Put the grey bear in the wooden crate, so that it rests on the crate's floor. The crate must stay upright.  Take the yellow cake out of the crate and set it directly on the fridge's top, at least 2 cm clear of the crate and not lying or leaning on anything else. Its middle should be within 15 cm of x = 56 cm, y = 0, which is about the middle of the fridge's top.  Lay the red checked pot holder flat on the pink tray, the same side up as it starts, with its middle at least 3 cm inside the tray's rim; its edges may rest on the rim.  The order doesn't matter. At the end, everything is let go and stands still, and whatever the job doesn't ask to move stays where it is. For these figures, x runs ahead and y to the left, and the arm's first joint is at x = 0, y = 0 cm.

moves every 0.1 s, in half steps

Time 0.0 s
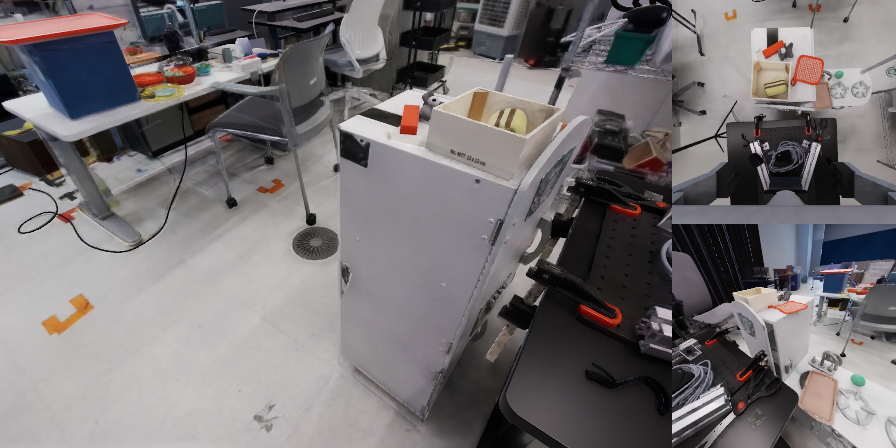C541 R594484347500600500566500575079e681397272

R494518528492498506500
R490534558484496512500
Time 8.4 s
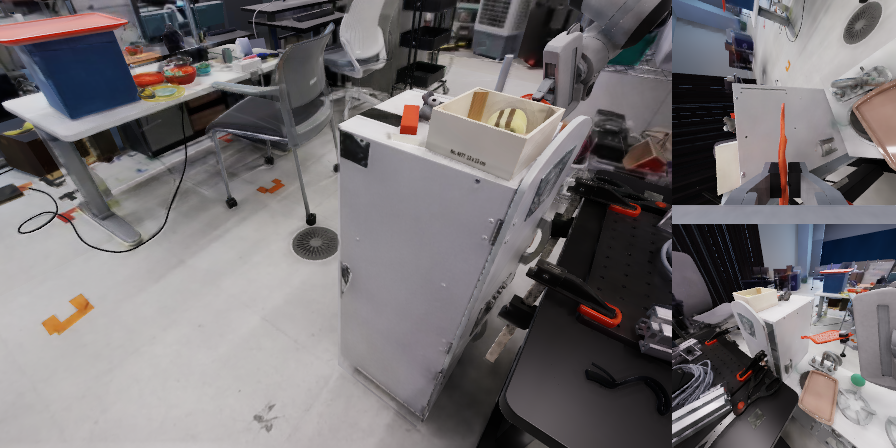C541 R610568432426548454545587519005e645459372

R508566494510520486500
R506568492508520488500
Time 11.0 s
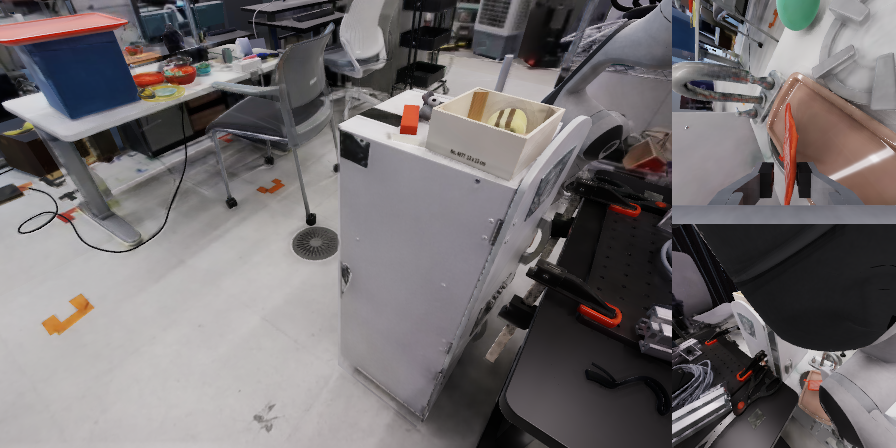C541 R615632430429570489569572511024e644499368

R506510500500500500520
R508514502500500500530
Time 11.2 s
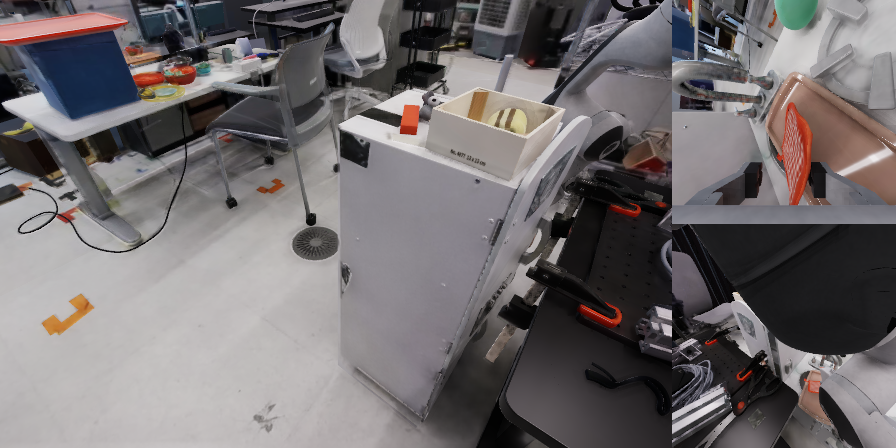C541 R616633430429570489569572511044e645500368

R508514502500500500519
R506512502500500500531
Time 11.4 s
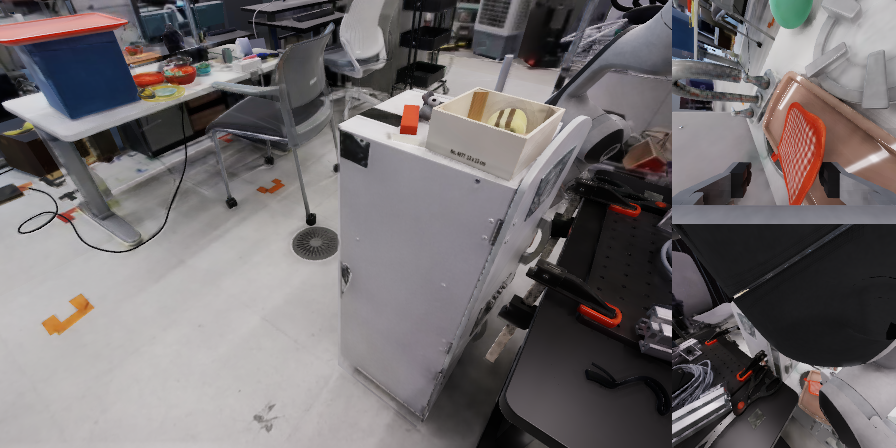C541 R616634430429570489569572511063e645501368

R506512502500500500519
R514512504500500492511e510506498
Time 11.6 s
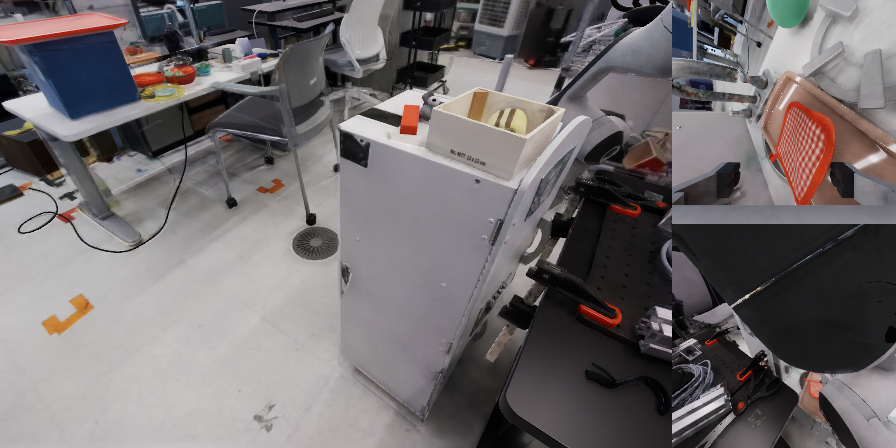C541 R617635430430570488570571511079e646502367

R522508506502500486500e504496502
R518502506502500486500
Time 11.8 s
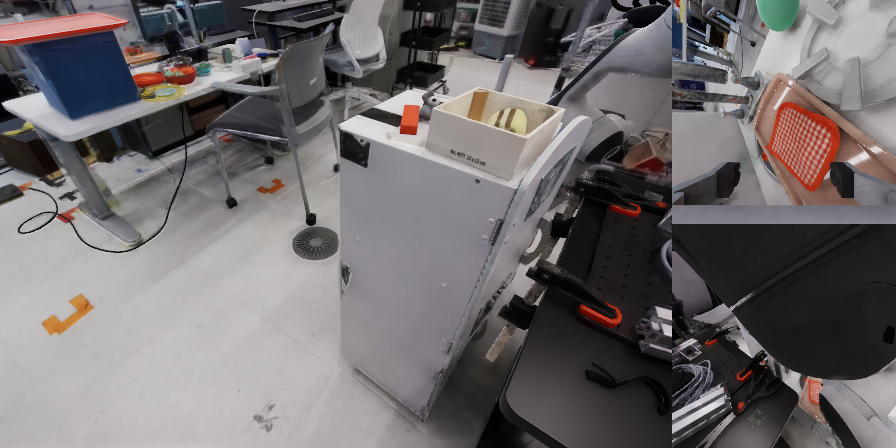C541 R620636431434574489573567511079e646502368

R508500498500500492500
R508504498502500492500
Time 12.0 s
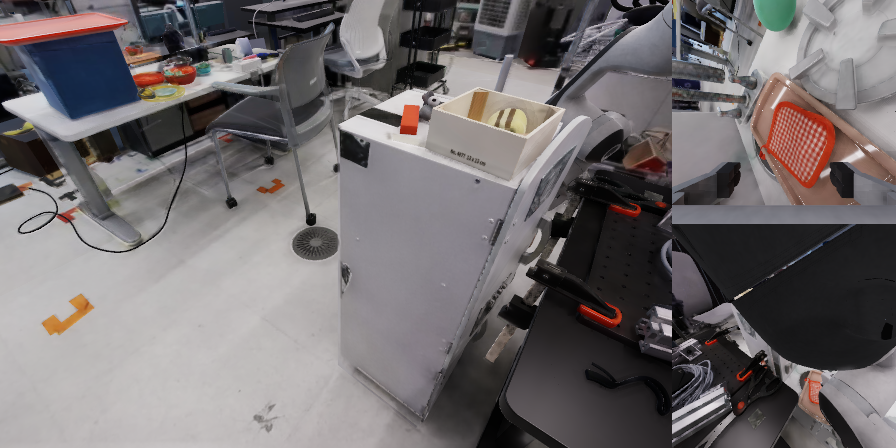C541 R620636431436576489575565512079e646501368

R512506502502500490500
R516504502502500488500
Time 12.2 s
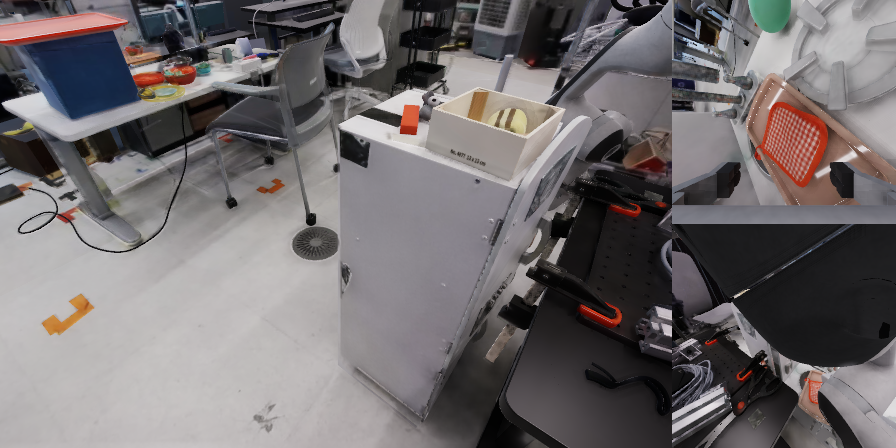C541 R622637431438578490577563512079e645501368

R514504502502500488500
R508502500502500492500
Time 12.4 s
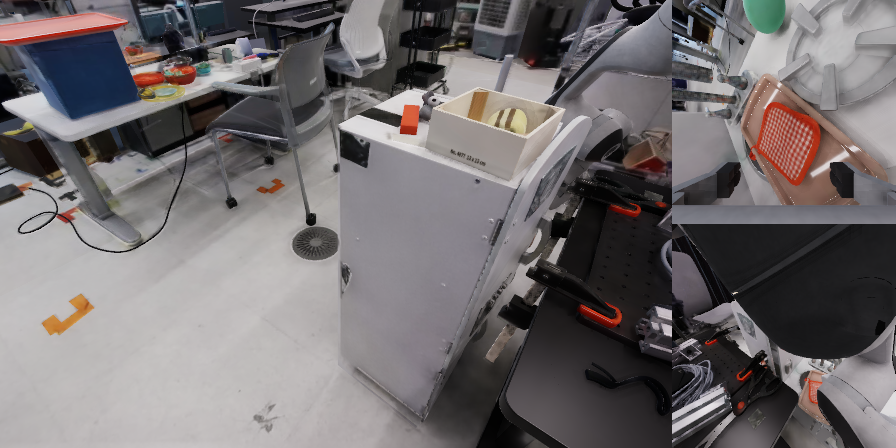C541 R623637432441580490579559513079e644500368

hold
hold
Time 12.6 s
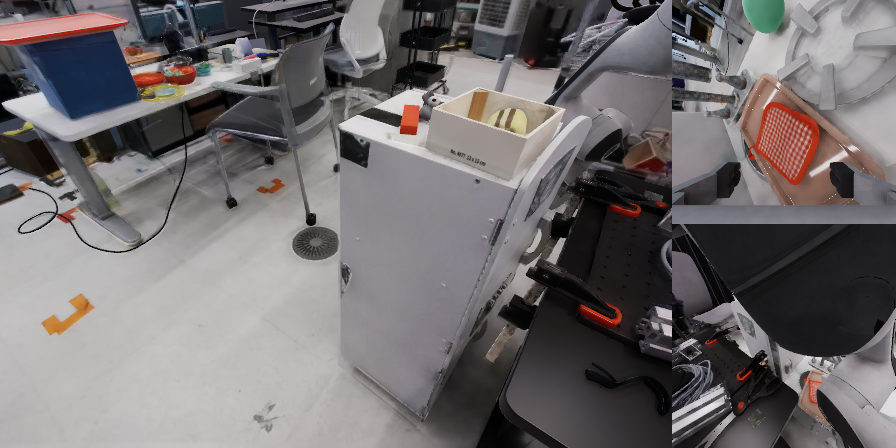C541 R623637432442581491580559513079e644500368

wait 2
R502462500
R504426500
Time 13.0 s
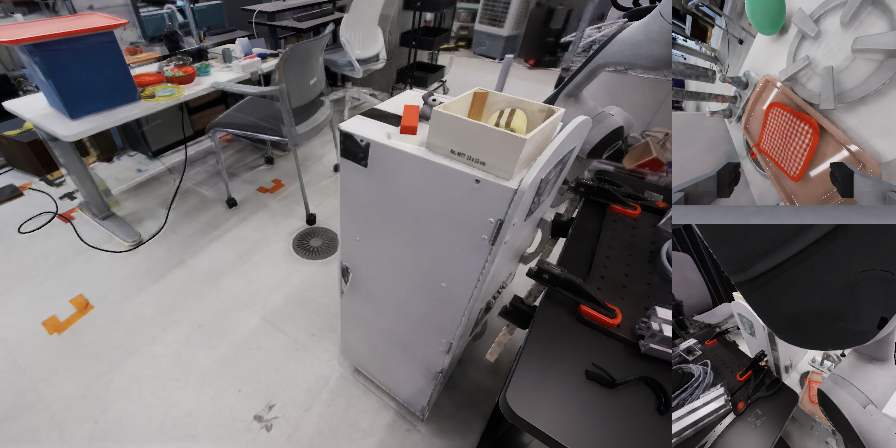C541 R624633432442581491580559513079e643495369

R504388500
R504384496
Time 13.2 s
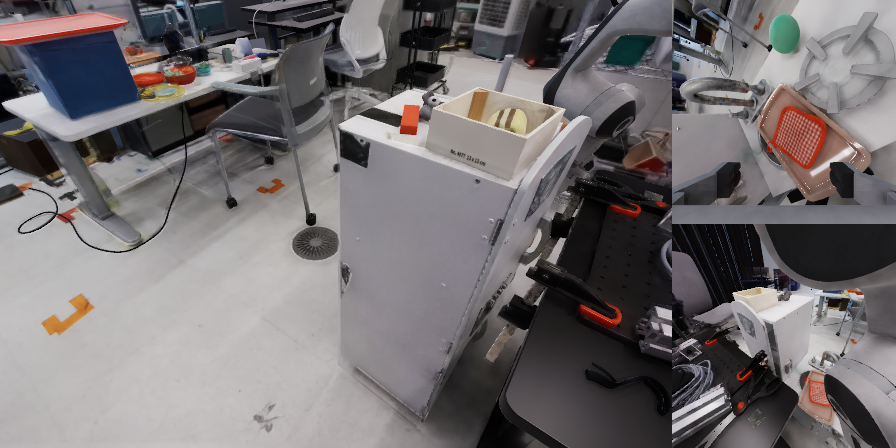C541 R624621433442581491580559513079e642482372

R500390488498504494500
R496390486498510490500
